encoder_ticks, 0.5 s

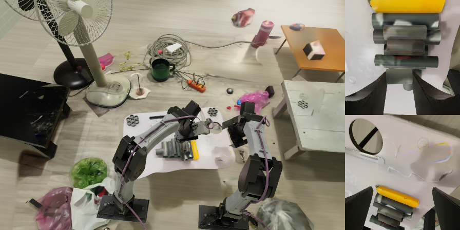R joints -6 98 79 -55 0 57, 361 -244 118, 28 -4 -96, -86 -45 -23, 86. L joints -37 109 96 -61 7 41, 320 -7 129, 13 -27 -95, -97 -21 -8, 34. Camera -110 21 985, 55 3 -84, 9 -100 2
1974,3167,2949,1427,2050,2696,86,1629,3290,3140,1351,2133,2510,34

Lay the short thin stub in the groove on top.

1969,3147,2953,1426,2051,2690,87,1623,3293,3148,1342,2141,2501,0
